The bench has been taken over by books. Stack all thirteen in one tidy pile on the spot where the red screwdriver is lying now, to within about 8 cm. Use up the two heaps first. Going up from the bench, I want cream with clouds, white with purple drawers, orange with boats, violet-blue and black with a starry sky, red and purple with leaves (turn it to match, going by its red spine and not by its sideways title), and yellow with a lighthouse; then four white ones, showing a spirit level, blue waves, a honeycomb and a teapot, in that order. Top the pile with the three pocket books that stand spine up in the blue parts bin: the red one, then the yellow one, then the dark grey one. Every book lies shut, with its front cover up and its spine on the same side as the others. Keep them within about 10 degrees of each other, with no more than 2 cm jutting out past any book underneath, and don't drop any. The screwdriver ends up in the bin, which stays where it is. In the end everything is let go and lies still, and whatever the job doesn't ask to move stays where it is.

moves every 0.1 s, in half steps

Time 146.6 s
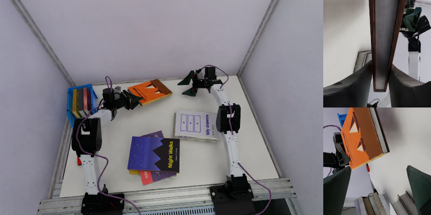C557 R526723432414537534536593489084 L466718404572532561523405522020

R498438498514496505500 L503472512518500499490
R494466494508496503500 L503486508514500499490
R490476493506496502500 L503490508512500501490
R492476493506496502500 L504494506510500501490
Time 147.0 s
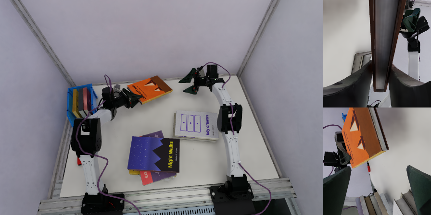C557 R527720432413536534535593491085 L466715405572528563523404517020

R492476493506496502500 L502498504506500500490
R492478495
R492480495 L500506502
R494484498 L500508500
